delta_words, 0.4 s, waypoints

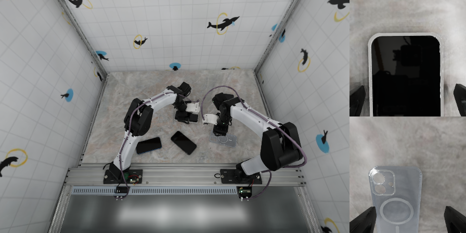R 211 783 358, -4 100 1, 26 1 96, 69. L 56 832 473, 41 91 -10, -19 -2 -98, 92. Camera 852, -3 87 49, 100 4 0

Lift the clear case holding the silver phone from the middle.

R right 0 tipaway 0 open 1 L right 7 down 18 near 4 tipright 1 open 1
